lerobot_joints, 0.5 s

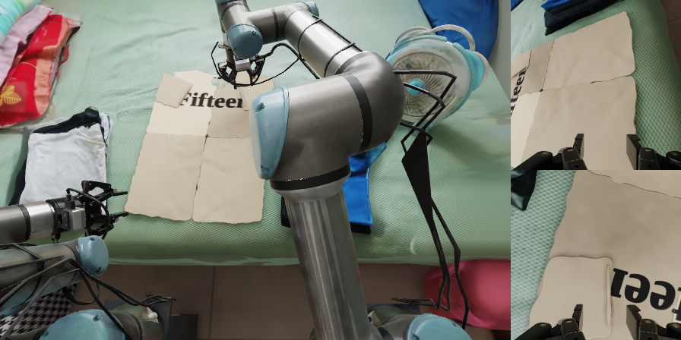R joints 106 -36 54 -107 -92 5, 745 58 77, -1 -4 -100, -20 98 -4, 50. L joints 108 -86 159 -184 -127 -72, 307 357 109, 45 -49 -74, -86 -2 -51, 50. Camera 60 -10 802, 44 3 -90, 1 -100 -3
{"right_j1.pos": 106.4, "right_j2.pos": -35.7, "right_j3.pos": 53.9, "right_j4.pos": -107.4, "right_j5.pos": -92.2, "right_j6.pos": 5.3, "right_grip.pos": 57, "left_j1.pos": 107.8, "left_j2.pos": -85.9, "left_j3.pos": 159.0, "left_j4.pos": -183.9, "left_j5.pos": -127.4, "left_j6.pos": -72.1, "left_grip.pos": 57}

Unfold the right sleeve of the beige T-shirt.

{"right_j1.pos": 106.3, "right_j2.pos": -35.4, "right_j3.pos": 53.7, "right_j4.pos": -107.3, "right_j5.pos": -92.1, "right_j6.pos": 5.1, "right_grip.pos": 57, "left_j1.pos": 107.8, "left_j2.pos": -85.9, "left_j3.pos": 159.0, "left_j4.pos": -183.9, "left_j5.pos": -127.4, "left_j6.pos": -72.1, "left_grip.pos": 57}
